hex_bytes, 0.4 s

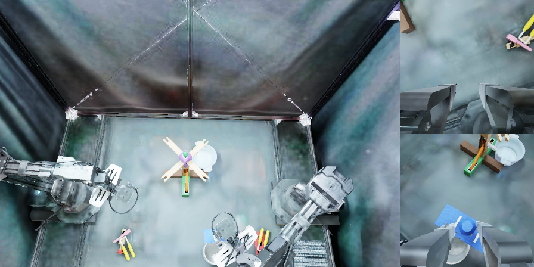R 107 959 93, -33 81 48, 80 -2 60, 21. L -288 1036 254, 14 99 0, -40 5 -92, 28. Camera 1228, 3 90 43, 100 -3 0

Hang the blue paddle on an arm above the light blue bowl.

95E9AE91B7F3809826FFF800800800800800800862
